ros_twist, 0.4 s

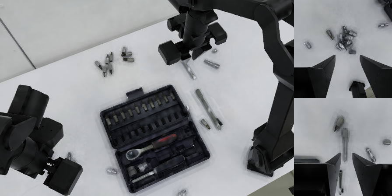R 339 -277 52, -4 -1 -100, 0 -100 1, 23. L 190 182 101, -1 1 -100, -76 -65 0, 50. Camera -5 26 703, 39 -18 -90, -43 -90 0

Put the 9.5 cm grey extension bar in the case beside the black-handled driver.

right_twist: {linear: {x: 0.002, y: 0.001, z: -0.011}, angular: {x: -0.01, y: 0.00, z: 0.02}}
right_gripper: {position: 0.022}
left_twist: {linear: {x: 0.000, y: 0.000, z: 0.000}, angular: {x: 0.00, y: 0.00, z: 0.00}}
left_gripper: {position: 0.049}
